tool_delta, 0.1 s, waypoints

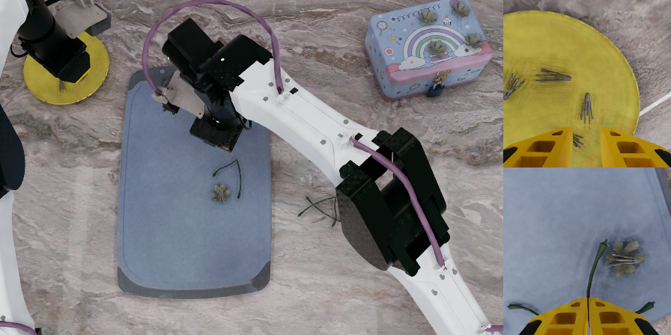R -65 823 387, -13 98 15, 41 -9 91, 1. L -317 824 500, 7 100 7, 76 -1 -65, 19. Camera 871, -2 93 36, 100 2 0

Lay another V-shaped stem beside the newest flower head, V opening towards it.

R488492525502495500499 L500500499501500500499
